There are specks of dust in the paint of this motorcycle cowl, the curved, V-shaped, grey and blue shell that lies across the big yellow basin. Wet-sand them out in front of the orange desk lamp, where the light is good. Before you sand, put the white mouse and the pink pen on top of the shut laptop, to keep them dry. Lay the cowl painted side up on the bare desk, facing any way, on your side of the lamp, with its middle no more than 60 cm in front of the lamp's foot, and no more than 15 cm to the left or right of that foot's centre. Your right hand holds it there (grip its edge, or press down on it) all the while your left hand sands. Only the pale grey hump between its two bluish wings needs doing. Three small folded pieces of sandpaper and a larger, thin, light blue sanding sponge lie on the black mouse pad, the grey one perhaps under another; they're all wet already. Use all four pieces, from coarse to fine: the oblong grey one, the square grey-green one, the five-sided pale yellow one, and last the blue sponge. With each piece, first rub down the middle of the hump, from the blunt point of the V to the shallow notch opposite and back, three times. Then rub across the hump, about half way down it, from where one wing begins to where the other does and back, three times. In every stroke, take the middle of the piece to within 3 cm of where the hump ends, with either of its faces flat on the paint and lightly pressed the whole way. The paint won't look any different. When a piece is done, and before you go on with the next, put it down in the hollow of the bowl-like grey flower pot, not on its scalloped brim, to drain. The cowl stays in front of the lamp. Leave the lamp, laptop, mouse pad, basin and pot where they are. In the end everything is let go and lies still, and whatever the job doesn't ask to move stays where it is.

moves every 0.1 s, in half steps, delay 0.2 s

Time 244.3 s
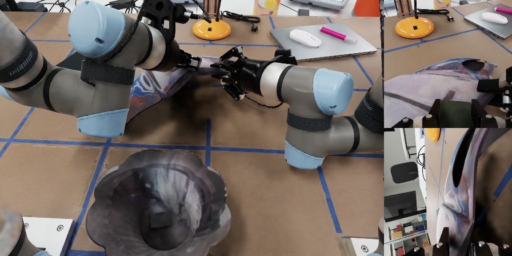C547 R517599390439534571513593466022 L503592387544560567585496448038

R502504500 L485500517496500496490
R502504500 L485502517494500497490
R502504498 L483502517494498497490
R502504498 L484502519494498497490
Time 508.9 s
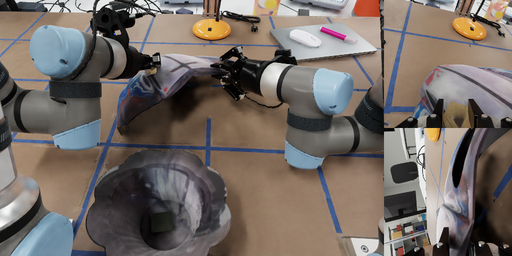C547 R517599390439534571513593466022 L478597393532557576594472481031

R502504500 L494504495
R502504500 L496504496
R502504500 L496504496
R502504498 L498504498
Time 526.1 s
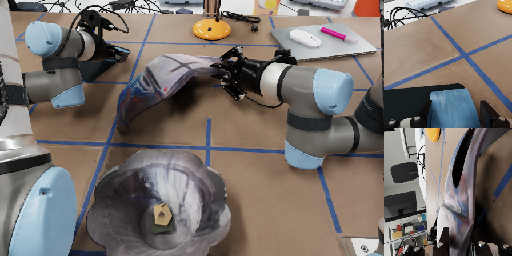C547 R517599390439534571513593466022 L443617442529556577588517455057

R502504500 L500500500
R502504500
R502504500 L500498500
R502504498 L500496498
R502504498
R502504498
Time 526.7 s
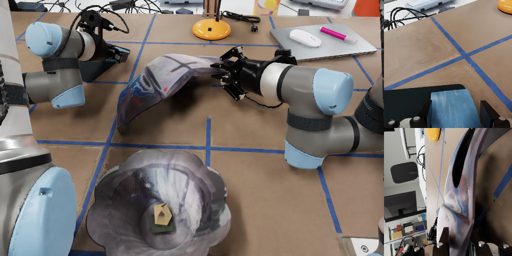C547 R517599390439534571513593466022 L443617442529556578588517455058

R502504500
R502504500 L500496500
R502504500 L502496504
R502504500 L504498504
R502504498 L506498505
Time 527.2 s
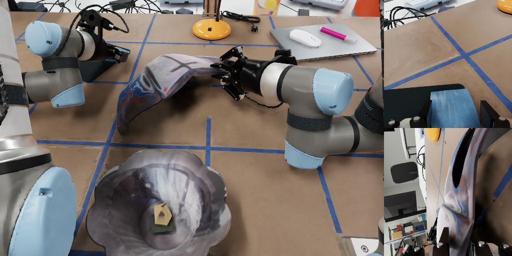C547 R517599390439534571513593466022 L443617442529557577588517455058

R502504498 L507498507
R502504498 L504498506
R502504498 L502500504
R502504500
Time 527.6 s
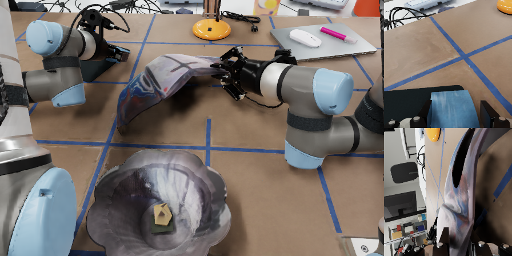C547 R517599390439534571513593466022 L444616443529557577588517455058

R502504500
R502504500
R502504500
R502504498
R502504498
R502504498
R502504500
R502504500 L500502500
R502504500
R502504498
R502504498
R502504498
R502504498
R502504500
R502504500
R502504500
R502504500
R502504498
R502504498
R502504498
R502504500
R502504500
R502504500
R502504500
R502504498
R502504498
R502504498 L500500500502500500460
R502504500 L500500500502500500460
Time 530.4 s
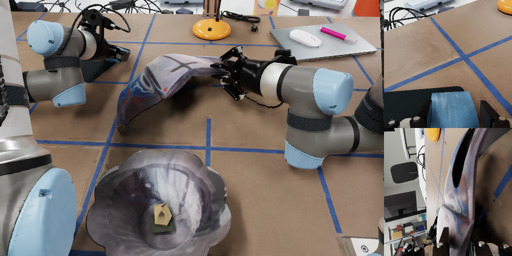C547 R517599390439534571513593466022 L444617443529557577588517455058

R502504500 L500500500502500500460
R502504500
R502504500 L500500500500500500460
R502504498 L500500500500500500460
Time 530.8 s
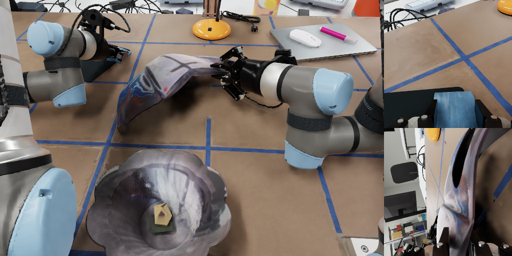C547 R517599390439534571513593466022 L444616443529556578588517455045

R502504498 L500500500500500500460
R502504498
R502504500
R502504500
R502504500
R502504498
R502504498
R502504498
R502504498
R502504500
R502504500
R502504500
R502504498
R502506498
R502506498
R502506500
R502506500
R502506500
R502506498
R502506498
R502506498
R502506498
R502506500
R502506500 L504476498498500498490
R502506500 L508452495496500496490
R502506498 L531438483483500487490
R502506498 L554432469472502476490
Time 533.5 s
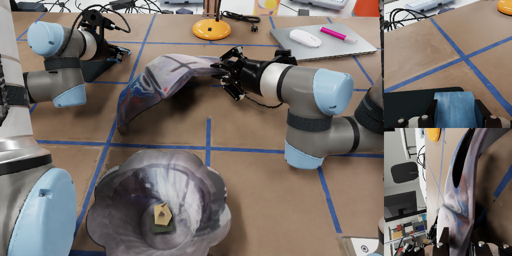C547 R517599390439534571513593466022 L444616443529556578588517455045

R502506498 L590436448453502462490
R502506498 L619440430437504447490
R502506500 L639442416425504438490
R502506500 L653442407418504433490
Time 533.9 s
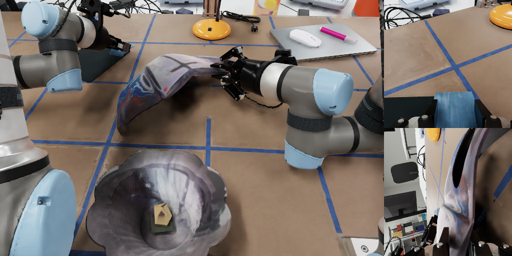C547 R517599390439534571513593466022 L449609440534561571588504454045

R502506500 L645450412422504436490
R502506498 L634456419431504444490
R502506498 L605478431448502458490
R502506498 L580496443463502471490
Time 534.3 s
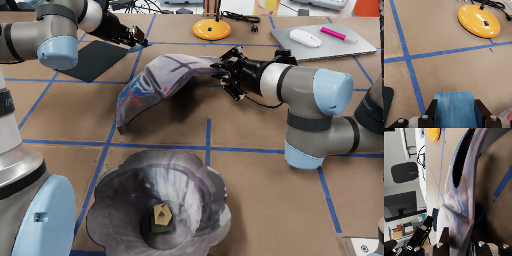C547 R517599390439534571513593466022 L467603430553569549584466457045

R502506498 L555508457478500482490
R502506500 L536516469489500489490
R502506500 L522514478494500495490
R502506500 L513512485
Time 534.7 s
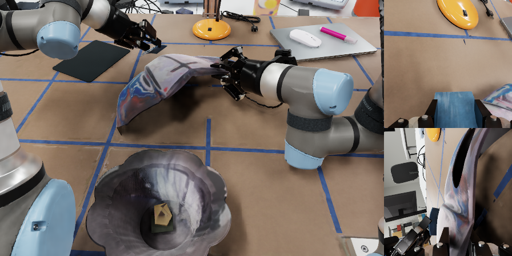C547 R517599390439534571513593466022 L477602423563568536577448464045

R502506498 L507508491
R502506498 L506504496
R502506498 L504502498
R502506498 L504502498
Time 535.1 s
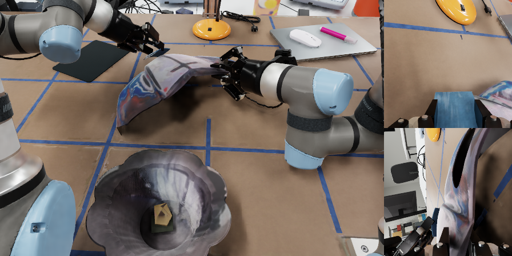C547 R517599390439534571513593466022 L479603421564568535576446465045

R502506500
R502506500
R502506498
R502506498
R502506498
R502506500
R502506500
R502506500 L500502500
R502506498
R502506498 L500502498
R502506498 L500504498
R502506498 L500504498
R502506500 L500504498
R502506500 L502504498
R502506500
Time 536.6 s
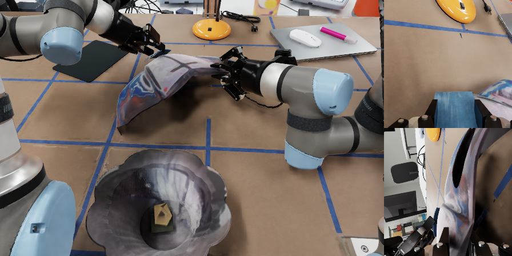C547 R517599390439534571513593466022 L479604420565568535576446465045

R502506498
R502506498 L502502498
R502506498
R502506498 L502502498
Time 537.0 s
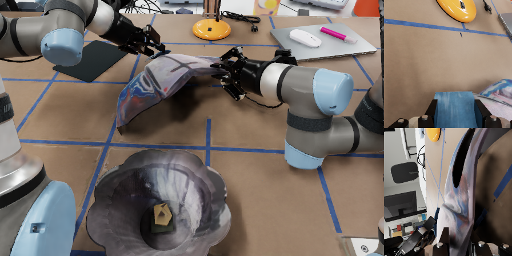C547 R517599390439534571513593466022 L480604420565568535576446465045

R502506500 L502504498
R502506500 L502504498
R502506500 L502504498
R502506498 L500504498
R502506498 L502504496
R502506498 L500500500
R502506498
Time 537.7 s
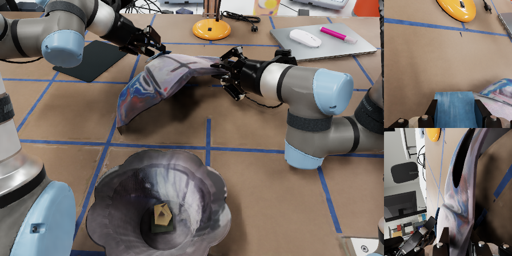C547 R517599390439534571513593466022 L480604420565568535576446465045

R502506500
R502506500 L500498502
R502506500 L498496502
R502506498 L498494502
R502506498 L498492502
R502506498 L498492502
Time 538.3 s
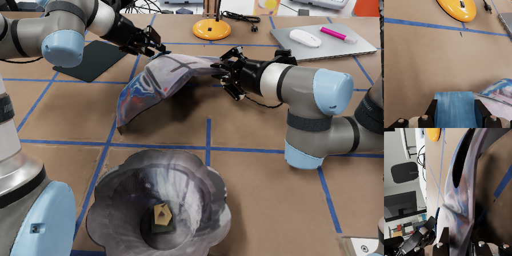C547 R517599390439534571513593466022 L480604420565568535576446465045

R502506498 L500490500504500502490
R502506498 L502488498506500503490
R502506498 L505486492510500505490
R502506500 L509486485513500509490
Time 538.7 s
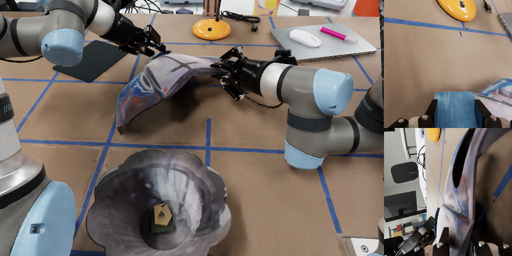C547 R517599390439534571513593466022 L480604420564568535576446465045

R502506500 L513484483515500511490
R502506500 L514482481517500511490
R502506498 L511484483513500509490
R502506498 L511484483513500509490
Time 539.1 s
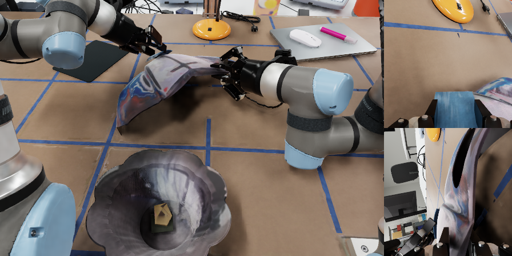C547 R517599390439534571513593466022 L481603418562568538578450462045

R502506498 L513484483513500509490
R502506498 L512484481515500511490
R502506500 L514484479517500513490
R502506500 L516484477517502513490
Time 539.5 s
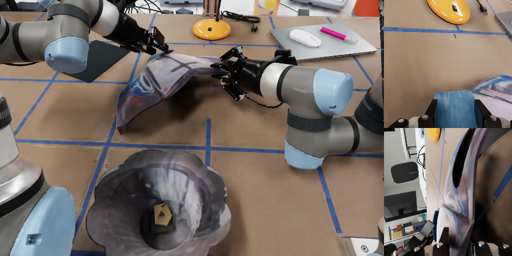C547 R517599390439534571513593466022 L482601416560568542580455460045

R502506498 L516484477519502512490
R502506498 L512488481515502509490
R502506498 L512488481513500509490
R502506498 L514488481513500509490
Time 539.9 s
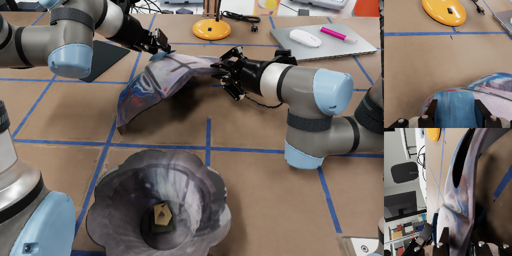C547 R517599390439534571513593466022 L484600414556568547582462457045

R502506498 L513490483511500507490
R502506500 L514490481511500507490
R502506500 L516490481511500507490
R502506500 L514492481509500507490
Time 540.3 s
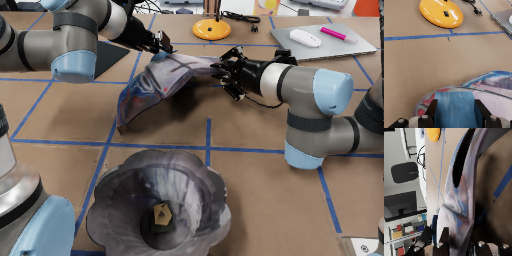C547 R517599390439534571513593466022 L485598412554568550583468455045

R502506498 L516490479509500507490
R502506498 L516490477509502507490
R502506498 L516490477508502505490
R502506498 L516490477508502505490
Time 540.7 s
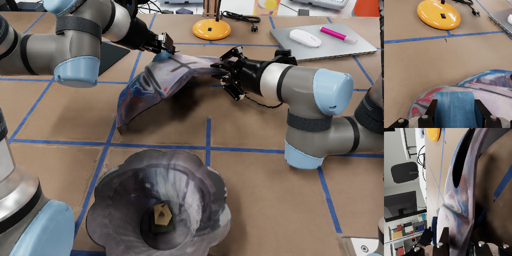C547 R517599390439534571513593466022 L487597410552567553584472453045

R502506500 L518492474508500505490
R502506500 L518492474508500505490
R502506498 L514492479506500505490
R502506498 L516492477506500505490
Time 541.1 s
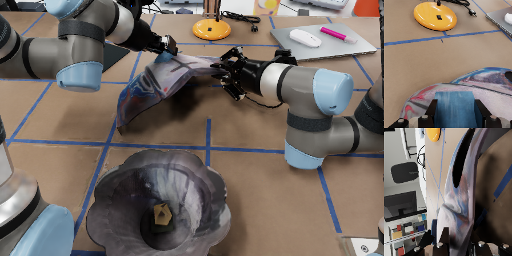C547 R517599390439534571513593466022 L489596407550566555584476452045

R502506498 L516492477504500506490
R502506498 L518492474506500505490
R502506498 L516494477504500504490
R502506500 L516494477506500503490
